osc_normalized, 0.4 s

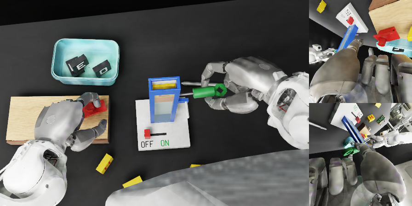R 414 -95 184, 5 61 -79, -100 8 0, 16, tips -42 -84 194, -42 -109 196, -24 -79 96, -4 -83 91, 16 -88 80. L 429 141 113, 25 -53 -81, 96 21 16, 30, tips -45 75 197, -44 112 197, -25 76 99, -5 79 94, 14 82 84. Camera 191 54 871, 31 -5 -95, -17 -99 0

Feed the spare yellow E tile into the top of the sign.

[0.000, 0.000, 0.000, 0.000, 0.000, 0.000, 0.80, 0.000, 0.000, 0.000, 0.000, 0.000, 0.000, 0.000, 0.000, 0.000, 0.000, 0.000, 0.000, 0.000, 0.000, 0.000, -0.612, -0.022, 0.025, -0.236, 0.169, 0.111, 0.33, 0.000, 0.000, 0.000, 0.000, 0.000, 0.000, 0.000, 0.000, 0.000, 0.000, 0.000, 0.000, 0.000, 0.000, 0.000]
